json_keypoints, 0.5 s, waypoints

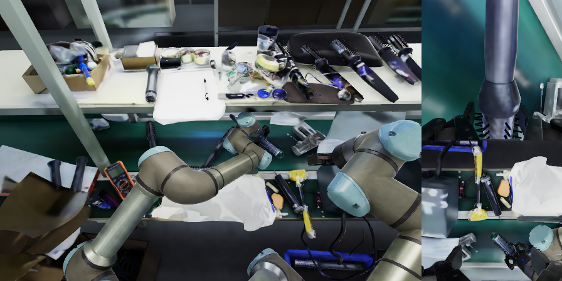R 372 -367 427, 47 0 -88, -1 100 -1, 88. L 766 -270 85, 34 -42 -84, 55 -64 54, 57. Camera -48 -27 997, 67 4 -74, 4 -100 -2
{"right": {"points": [315.1, -366.7, 532.8, 372.3, -421.1, 427.6, 371.2, -313.5, 426.5]}, "left": {"points": [725.7, -219.2, 185.6, 787.6, -294.4, 105.6, 745.0, -245.3, 63.8]}}

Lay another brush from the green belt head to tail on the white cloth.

{"left": {"points": [648.7, -203.9, 197.7, 712.0, -251.9, 105.9, 685.1, -235.4, 86.3]}}
